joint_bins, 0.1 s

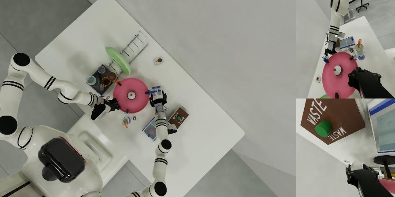R joints 40 95 31 48 -9 16 52, 497 -79 78, 57 60 -56, -81 53 -25, 59. L joints -46 -80 -24 -110 143 -36 6, 299 30 121, 27 -51 -82, -93 7 -36, 4. Camera 368 -105 1354, 6 4 -100, 68 -73 1

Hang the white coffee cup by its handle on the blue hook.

125 122 127 138 128 125 129 227 128 128 128 128 128 128 128 0
